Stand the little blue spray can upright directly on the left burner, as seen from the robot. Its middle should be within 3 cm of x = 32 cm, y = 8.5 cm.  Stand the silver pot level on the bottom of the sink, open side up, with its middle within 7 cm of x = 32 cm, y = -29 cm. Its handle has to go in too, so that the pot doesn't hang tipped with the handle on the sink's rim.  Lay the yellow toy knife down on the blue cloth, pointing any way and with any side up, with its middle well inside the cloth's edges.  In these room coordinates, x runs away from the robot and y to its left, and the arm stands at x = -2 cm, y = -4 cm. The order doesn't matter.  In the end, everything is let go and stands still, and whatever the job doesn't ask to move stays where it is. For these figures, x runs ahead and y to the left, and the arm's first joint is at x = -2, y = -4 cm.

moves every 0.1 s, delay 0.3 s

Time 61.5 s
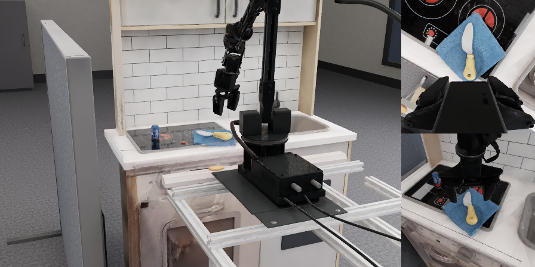C517 R516573538487599509439499421050

hold
hold
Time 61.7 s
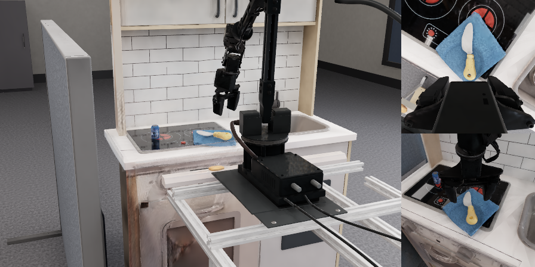C517 R516573538487599509439499421050

hold
hold
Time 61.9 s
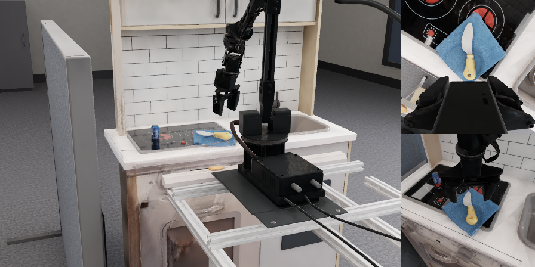C517 R516573538487599509439499421050

hold
hold
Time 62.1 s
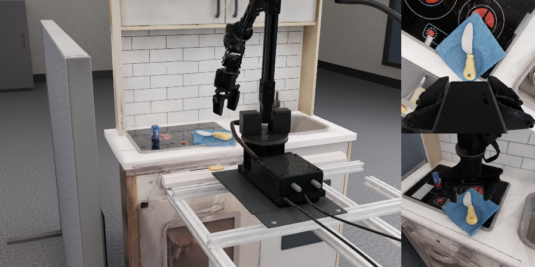C517 R516573538487599509439499421050

hold
hold
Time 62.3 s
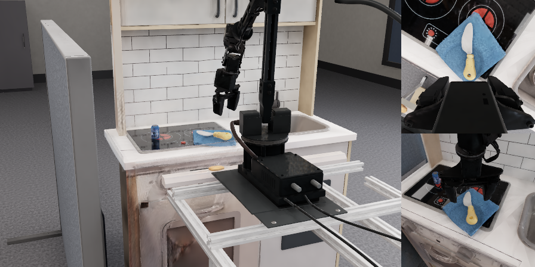C517 R516573538487599509439499421050

hold
hold
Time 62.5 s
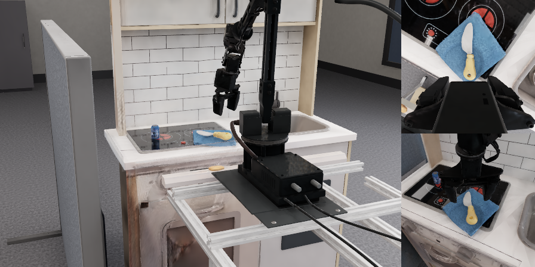C517 R516573538487599509439499421050

done
